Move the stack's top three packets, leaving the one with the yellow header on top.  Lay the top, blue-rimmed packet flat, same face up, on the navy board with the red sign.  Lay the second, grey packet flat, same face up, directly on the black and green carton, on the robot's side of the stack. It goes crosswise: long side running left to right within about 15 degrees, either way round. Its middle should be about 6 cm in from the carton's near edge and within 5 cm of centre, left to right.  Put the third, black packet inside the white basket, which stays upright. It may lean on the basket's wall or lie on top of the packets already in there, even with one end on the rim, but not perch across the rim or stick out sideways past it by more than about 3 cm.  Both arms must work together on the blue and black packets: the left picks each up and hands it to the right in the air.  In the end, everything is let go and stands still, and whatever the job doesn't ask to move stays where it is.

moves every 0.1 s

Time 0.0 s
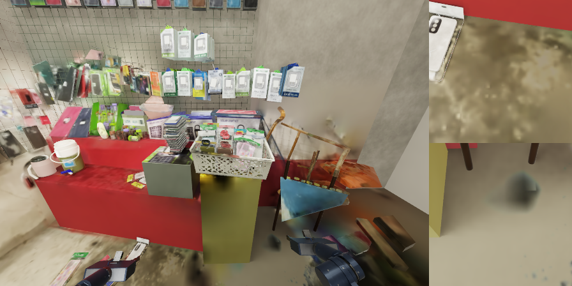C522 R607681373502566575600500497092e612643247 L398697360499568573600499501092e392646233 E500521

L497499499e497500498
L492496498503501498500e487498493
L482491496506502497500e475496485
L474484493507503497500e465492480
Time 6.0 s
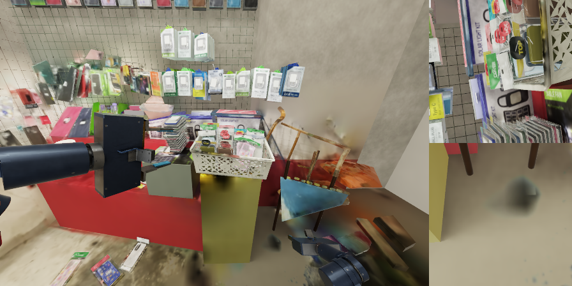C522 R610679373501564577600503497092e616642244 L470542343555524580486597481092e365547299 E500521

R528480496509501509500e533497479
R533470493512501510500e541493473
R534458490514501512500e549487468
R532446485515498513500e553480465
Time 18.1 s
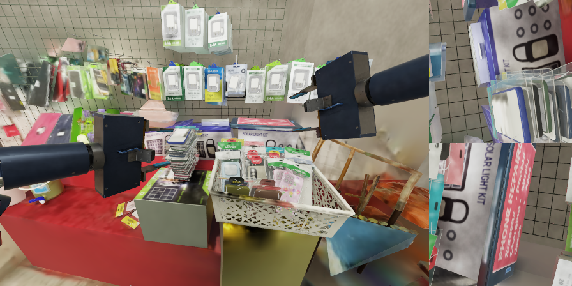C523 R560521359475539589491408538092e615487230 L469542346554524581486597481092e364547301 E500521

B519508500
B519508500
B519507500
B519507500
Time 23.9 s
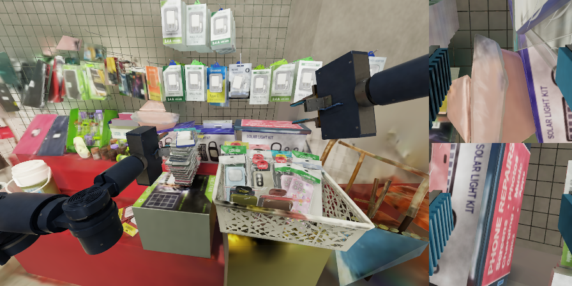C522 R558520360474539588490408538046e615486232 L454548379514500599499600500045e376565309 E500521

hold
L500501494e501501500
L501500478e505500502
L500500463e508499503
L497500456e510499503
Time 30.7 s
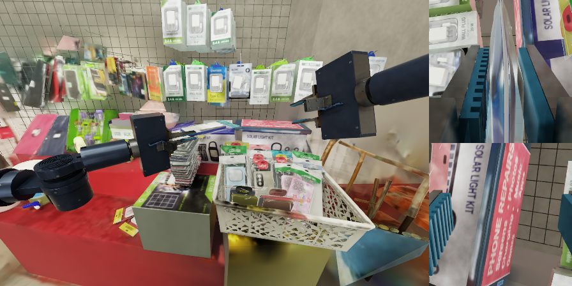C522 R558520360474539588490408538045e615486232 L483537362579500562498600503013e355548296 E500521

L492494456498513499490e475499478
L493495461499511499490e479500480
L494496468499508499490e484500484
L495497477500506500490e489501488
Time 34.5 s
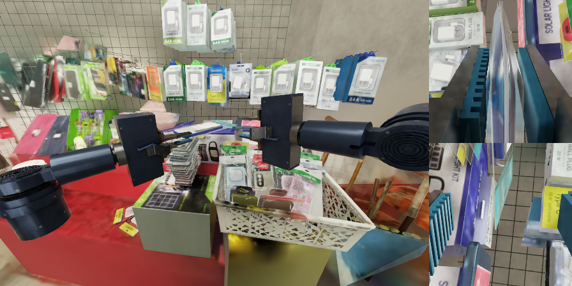C522 R519530359446516583490401512045e603486248 L481534350576500565500600501012e354551296 E500521

hold
hold
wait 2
R496502498501499500500e500501503
R484505494503496502500e495502509
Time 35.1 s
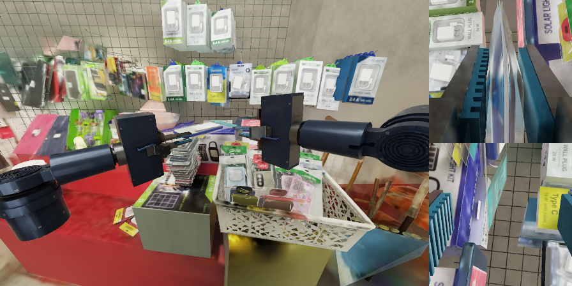C522 R518529359445513582491401510045e602486250 L481534350576500565500600500012e354551296 E500521

R473509489504493504500e489503515
R468511483505492505500e486504518
R470510481506493506500e485505519
R477508482505494506500e487505517
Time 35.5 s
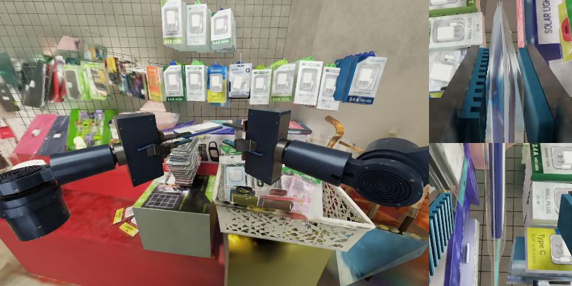C522 R505532352436502577499400501045e597488256 L481534350576500565500600500012e354551296 E500521

R486505488502496504500e492503510
R495503496e497501504
hold
hold
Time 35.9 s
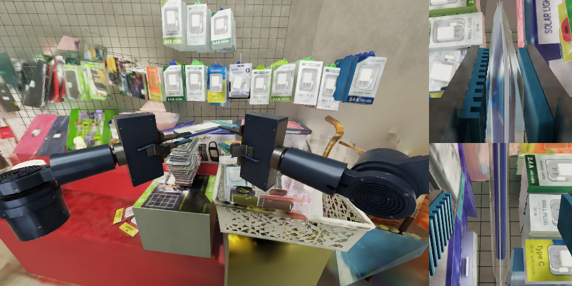C522 R503534350434499575501400500045e595489259 L481534350576500565500600500012e354551296 E500521

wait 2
R494500508e493502505
R480501526e482508518
R470503535e475514528
R474505526e480513523
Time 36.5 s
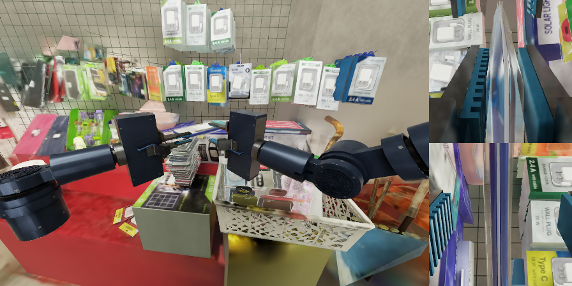C522 R494534360434499575501400500045e589492266 L481534350576500565500600500012e354551296 E500521

R488504510e491506510
R498503501
hold
hold
hold
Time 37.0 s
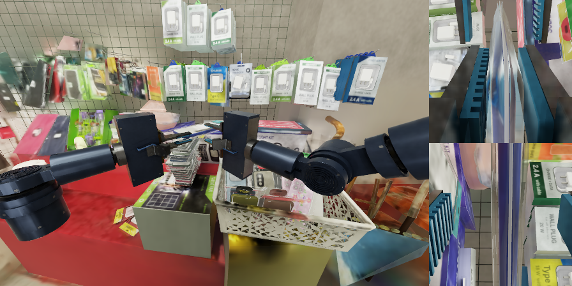C522 R492535361433499575501400500045e587493268 L481534350576500565500600500012e354551296 E500521

R500500501500500500460
R500500500500500500460
R500500500500500500474
R500499500500500500489
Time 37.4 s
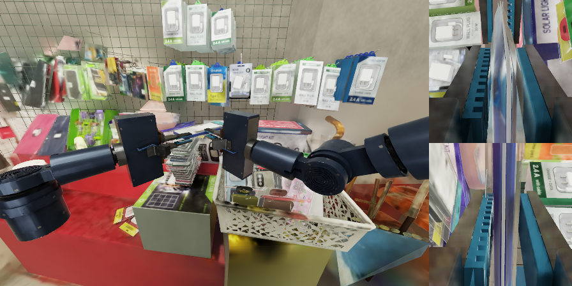C522 R492535362434499575501400500011e587493268 L481535350576500565500600500011e354551296 E500521

R500500500500500500489
R500500500500500500489
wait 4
L500500500500500500534
L500500500500500500534
L500500500500500500521
hold
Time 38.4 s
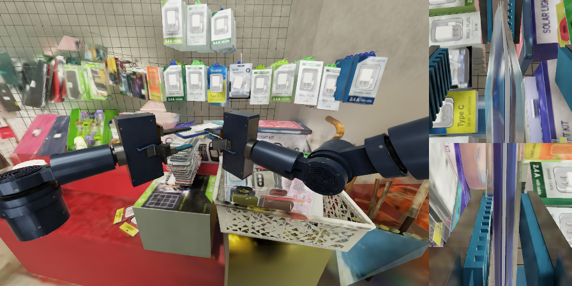C522 R492535362434499575501400500012e587493268 L481535350576500565500600500045e354551296 E500521

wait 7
R502500503500501500490e498500499
R506499508501504500490e497500499
R513497516501507500490e498501500
R519497523500509500490e498501500
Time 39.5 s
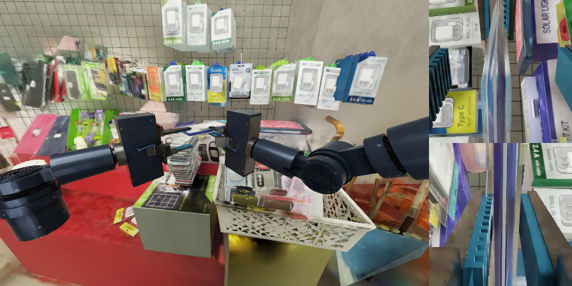C522 R496534365438499578501400500012e586493268 L481535350576500565500600500045e354551296 E500521

R526496528500511499490e497501500
R532495531500513500490e497501500
R537495533500515500490e496501500
R542496534499517499490e495501500
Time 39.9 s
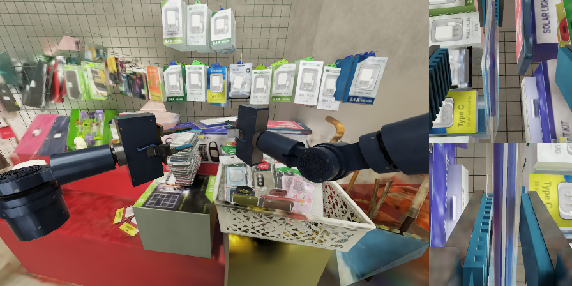C522 R512532381458500591500400500012e585494268 L481535350576500565500600500045e354551296 E500521

R546497533498518500490e495501500
R548498530498517500490e495502500
R550500527498517499490e495502500
R550501524497517500490e495502500
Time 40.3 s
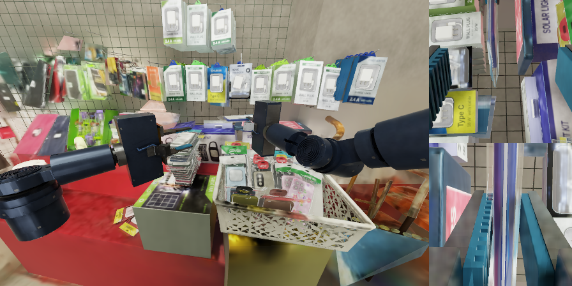C522 R534531393483503599499400503012e583494268 L481535350576500565500600500045e354551296 E500521

R548502520496516501490e496501500
R546502516496514501490e496501500
R543503513496513501490e496501499
R539504510496512501490e496501500
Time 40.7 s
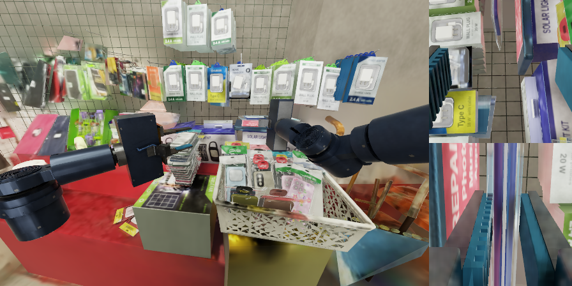C522 R553533400505509599500400509012e581495268 L481535350576500565500600500045e354551296 E500521

R533505507496510501490e497501500
R527504504496508501490e498501500
R521504503497506502490e498500499
R515503502498504502490e498501500
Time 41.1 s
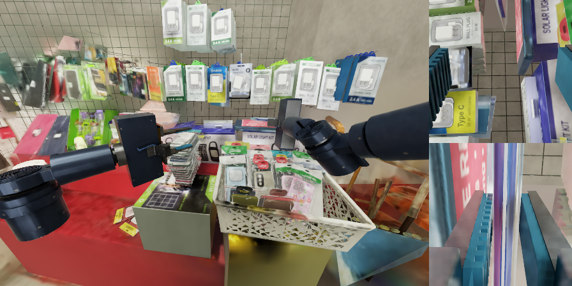C522 R564535402515515598504401514012e580495268 L481535350576500565500600500045e354551296 E500521

R509501501499503500490e499500500
R503500500e499500500
hold
hold
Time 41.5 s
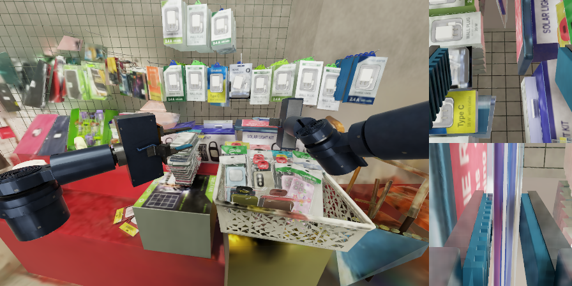C522 R566535402517515597504401515012e579496269 L481535350576500565500600500045e354551296 E500521

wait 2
R502506510e502504509
R505517527e503514527
R505521529e502516528
R503512514e501509514
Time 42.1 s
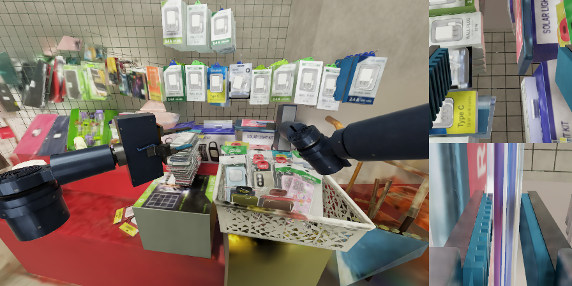C522 R567541410518515597503401515012e580500277 L481535350576500565500600500045e354551296 E500521

R501503502
hold
hold
hold
R499500500500500500540
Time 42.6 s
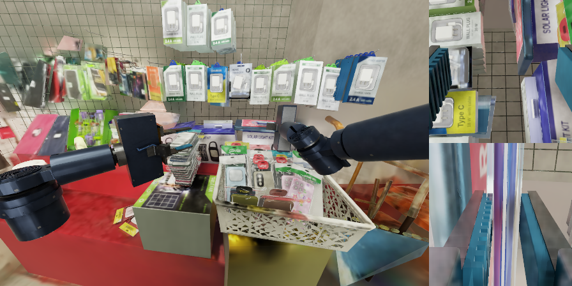C522 R567541411518515597503401515018e580501277 L481535350576500565500600500045e354551296 E500521

R499500500500500500540
R500500500500500500540
R500500500500500500522
R500500500500500500507
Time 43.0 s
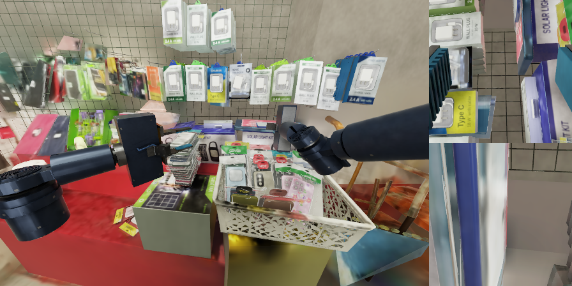C522 R567541411518515597503401515068e580501277 L481535350576500565500600500045e354551296 E500521

hold
hold
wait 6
R500502489497500501500e502493491
R499508465492500502500e502483472
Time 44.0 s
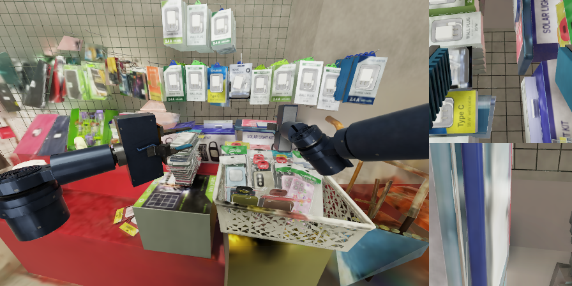C522 R567542406517519597504402519069e580499275 L481535350576500565500600500045e354551296 E500521

R499509460492500502500e501482468
R500503481e501492484
R500499497
hold
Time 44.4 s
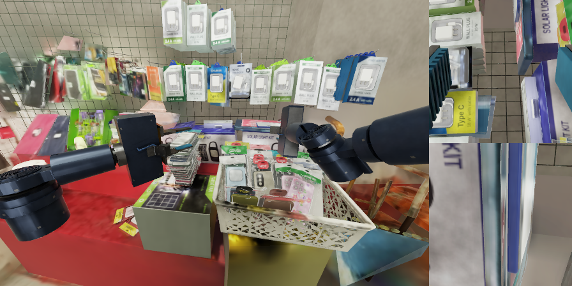C522 R567544399517524596505403524069e580495268 L481535350576500565500600500045e354551296 E500521

hold
hold
R500500500500500500460
R500500500500500500460
R500500500500500500460
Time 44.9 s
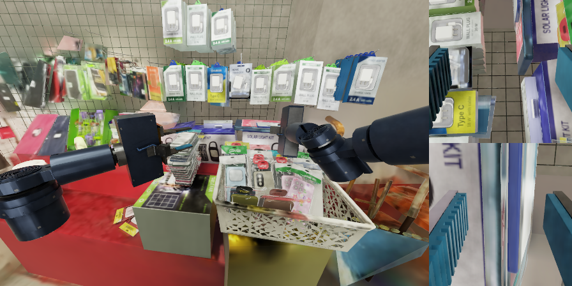C522 R567544399517524596505403524025e580495268 L481535350576500565500600500045e354551296 E500521

R501500500500500500472
R500500500500500500488
hold
hold
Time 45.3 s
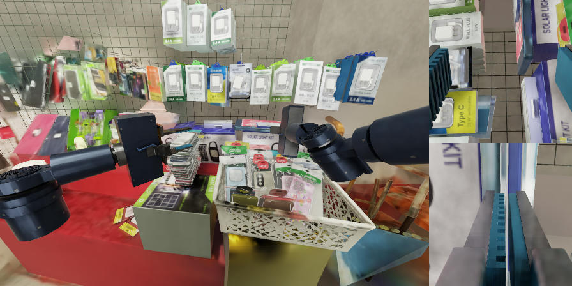C522 R567544399517524596506403524002e581495269 L481535350576500565500600500045e354551296 E500521

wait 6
R501500510e501504508
R505499532e503513525
R508500546e504520535
R507503537e503518528
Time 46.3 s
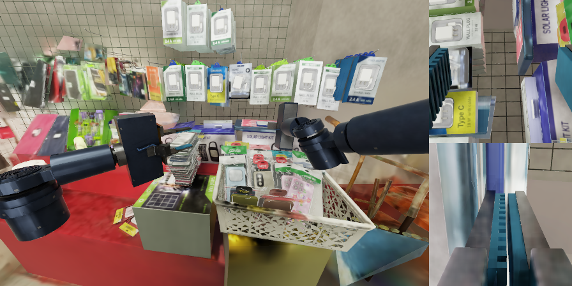C522 R568542411517524596505403523002e581500276 L481535350576500565500600500045e354551296 E500521

R504504515e502508512
R501503502
hold
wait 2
R498497497501499499500e500498497
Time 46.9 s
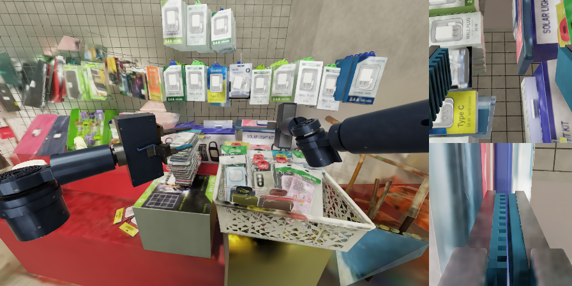C522 R569543414517524596505403523002e582501279 L481535350576500565500600500045e354551296 E500521

R491490489503497499500e500493489
R482482478504495500500e500486480
R474477468505494499500e500483471
R468474461507492499500e500481465
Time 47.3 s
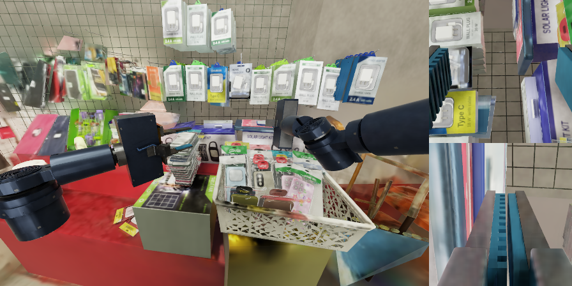C522 R560536404509518598504402517002e582496270 L481535350576500565500600500045e354551296 E500521

R465476456507490499500e500482462
R465481454506489498500e500484461
R469487457505490499500e500488465
R476492465504492499500e500492472
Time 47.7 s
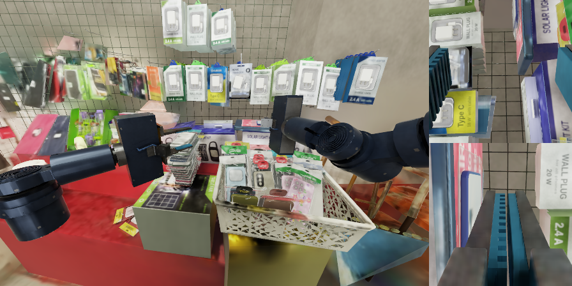C522 R546529385494510599501400510002e582490255 L481535350576500565500600500045e354551296 E500521

R485496478502495499500e500496483
R495499492e500498493
hold
hold
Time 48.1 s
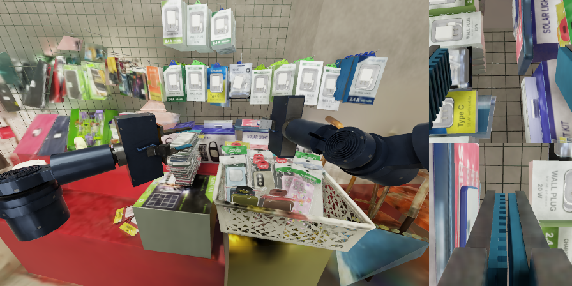C522 R544529381491508599500400508002e582489251 L481535350576500565500600500045e354551296 E500521

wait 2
L497500501500498500500e500501500
L489500505498495500500e498500498
L478501508495493502500e495498495
L470504509493491504500e492496493
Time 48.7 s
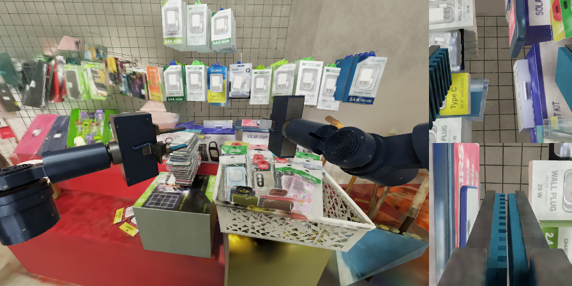C522 R544529381491508599500400508002e582489251 L475536352570506571497600495045e353551295 E500521

L466510506492490505500e491495492
L464515502491490506500e491496491
L466519497491491508500e491496492
L471520493492493509500e493496492
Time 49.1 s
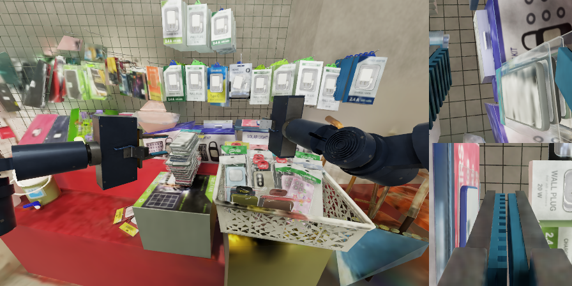C522 R544529381491508599500400508002e582489251 L460543353558522578488597481045e350549292 E500521

L478517492493496507500e494497494
L487511495496498504500e495499496
L495504498e498500498
hold
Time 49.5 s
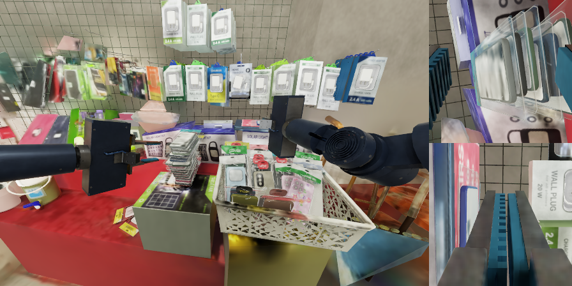C522 R544529381491508599500400508002e582489251 L456547351554529579483596476045e348548290 E500521

hold
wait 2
L499499503e500501500
L496499510501497499500e501503502
L493499519502494497500e503506504
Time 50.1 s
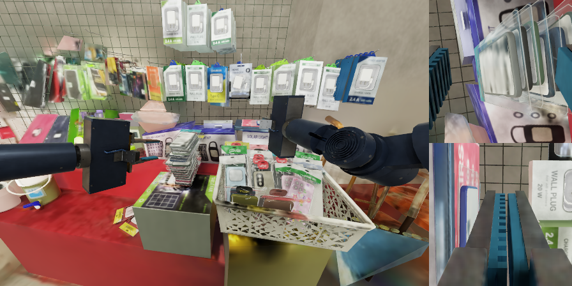C522 R544529381491508599500400508002e582489251 L455546352554528580484596477045e348549291 E500521

L490499527503493497500e503509505
L487500533504491497500e504512506
L485501535505490496500e505514508
L484503536506490497500e505516507
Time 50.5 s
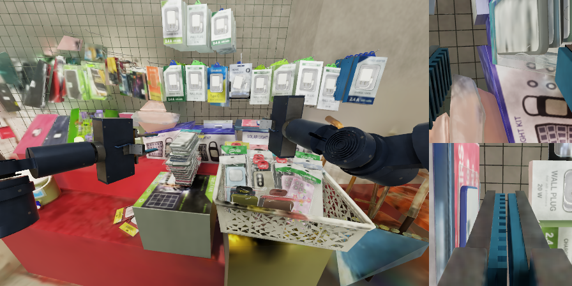C522 R544529381491508599500400508002e582489251 L448545368542519589494598482045e350554294 E500521

L483504535507490497500e506516507
L484506532507490497500e506517507
L486507528507491499500e506517507
L489508523507493499500e506516505
